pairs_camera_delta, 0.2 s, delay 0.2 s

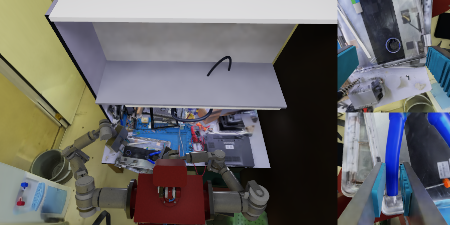R -80 340 1256, -36 42 83, 34 -77 54, 16. L -288 224 1230, 17 56 81, -40 79 -46, 73. Camera 1328, -1 -51 -86

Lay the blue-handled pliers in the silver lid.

R: position x=-18 y=+1 z=+31 rotation rx=+3.7 ry=-4.3 rz=-4.2 grip=-16 | L: position x=+0 y=+0 z=+0 grip=+1
